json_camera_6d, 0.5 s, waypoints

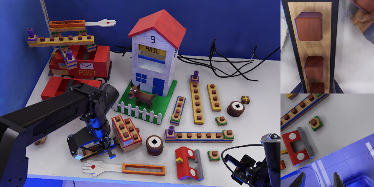R 249 193 582, -4 14 99, 82 57 -4, 31. L -106 163 779, 9 63 77, -43 -67 60, 31. Camera 701, 3 -68 -73
{"right": {"position": [0.249, 0.193, 0.582], "rotation": [0.567, -0.812, 0.137, 0.822, 0.567, -0.044], "gripper": 0.031}, "left": {"position": [-0.106, 0.163, 0.779], "rotation": [-0.898, 0.385, -0.212, -0.430, -0.673, 0.602], "gripper": 0.031}}

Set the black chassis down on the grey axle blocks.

{"right": {"position": [0.249, 0.193, 0.581], "rotation": [0.567, -0.812, 0.137, 0.823, 0.567, -0.044], "gripper": 0.031}, "left": {"position": [-0.121, 0.121, 0.733], "rotation": [-0.928, 0.327, -0.177, -0.364, -0.695, 0.621], "gripper": 0.000}}
